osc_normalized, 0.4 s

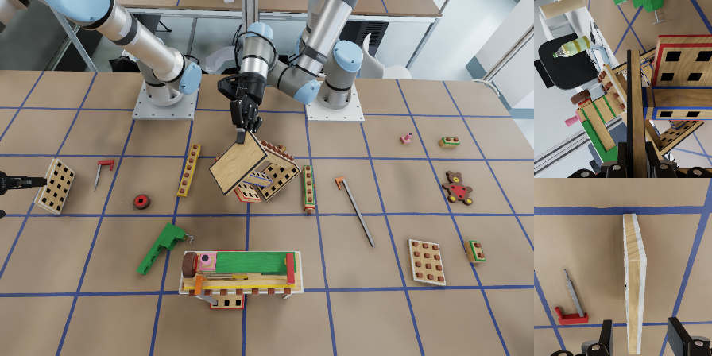R 499 -635 129, -50 -2 -87, 3 -100 1, 50. L 450 -11 279, 91 -14 -39, -28 49 -83, 17. Camera 869 24 809, -50 5 -87, 2 100 4

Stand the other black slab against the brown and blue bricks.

[0.000, 0.000, 0.000, 0.000, 0.000, 0.000, -0.15, 0.061, -0.108, -0.054, 0.154, 0.087, -0.001, 0.99]
